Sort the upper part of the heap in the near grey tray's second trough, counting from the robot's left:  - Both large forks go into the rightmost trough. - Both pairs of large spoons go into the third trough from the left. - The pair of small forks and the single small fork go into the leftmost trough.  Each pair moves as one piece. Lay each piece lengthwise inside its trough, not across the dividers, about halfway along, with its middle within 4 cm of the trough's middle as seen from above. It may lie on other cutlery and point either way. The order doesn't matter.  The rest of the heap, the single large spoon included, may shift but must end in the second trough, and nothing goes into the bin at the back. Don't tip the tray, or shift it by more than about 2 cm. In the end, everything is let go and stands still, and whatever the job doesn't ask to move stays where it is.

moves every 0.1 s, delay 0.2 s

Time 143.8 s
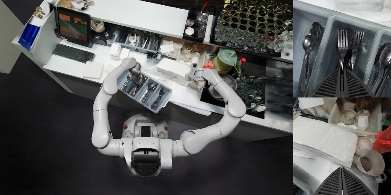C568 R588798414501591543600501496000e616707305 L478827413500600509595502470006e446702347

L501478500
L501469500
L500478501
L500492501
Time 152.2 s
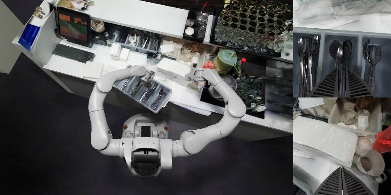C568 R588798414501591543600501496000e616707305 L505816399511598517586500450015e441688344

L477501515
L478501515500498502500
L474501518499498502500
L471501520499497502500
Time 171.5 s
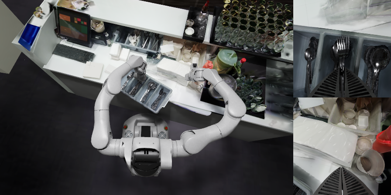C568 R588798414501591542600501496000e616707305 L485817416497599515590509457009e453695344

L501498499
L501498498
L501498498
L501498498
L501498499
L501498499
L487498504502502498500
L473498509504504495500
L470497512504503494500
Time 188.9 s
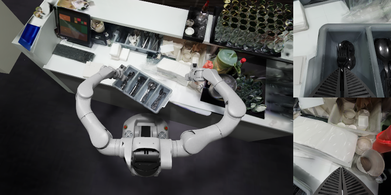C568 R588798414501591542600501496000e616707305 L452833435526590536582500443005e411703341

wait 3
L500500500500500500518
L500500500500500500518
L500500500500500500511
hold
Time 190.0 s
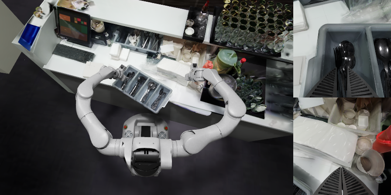C568 R588798414501591542600501496000e616707305 L452833435526590536582500443021e410701340

L500453500
L504440495
L508440490
L511444481e477476478
L514446476e475480477
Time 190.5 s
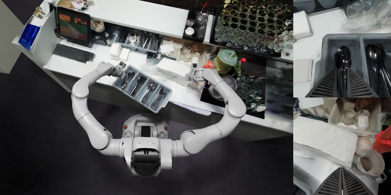C568 R588798414501591542600501496000e616707305 L453817433525590536582500443021e406694337

L506473480
L501491494
L500498498
L500499498
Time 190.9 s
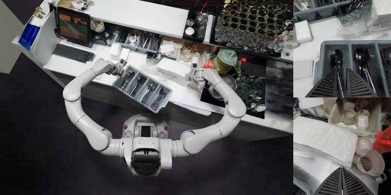C568 R588798414501591542600501496000e616707305 L456801426526589537582500443021e400687331

L501499498
L501499498
L501499498
L501499498
L501499498
L501499498
L501499499
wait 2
R500500500500500499524
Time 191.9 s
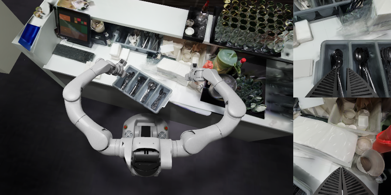C568 R588798414501591542600501496000e616707305 L456801426525590536582500443021e399686331

R500500500500500499524
R499500500500499500515
hold
hold
hold
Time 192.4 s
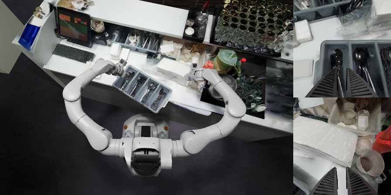C568 R588798414501591542600500496023e616707305 L456801426526590536582500443021e399686331

hold
hold
hold
hold
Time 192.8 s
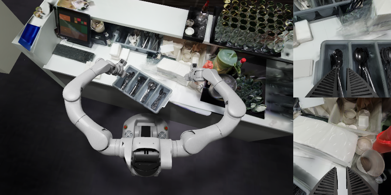C568 R587798414501591542600500497023e616707305 L456801426526590536582500443021e399686331

hold
hold
hold
hold
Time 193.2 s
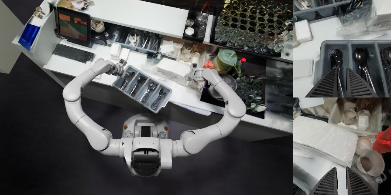C568 R588798414501591542600500497023e616707305 L456801426526590536582500443021e399686331

hold
hold
hold
hold
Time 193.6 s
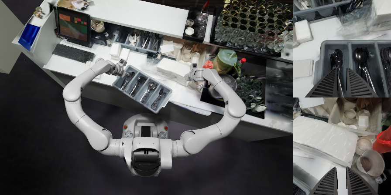C568 R588798414501591542600500497023e616707305 L456801426526590536582500443021e400686331

done
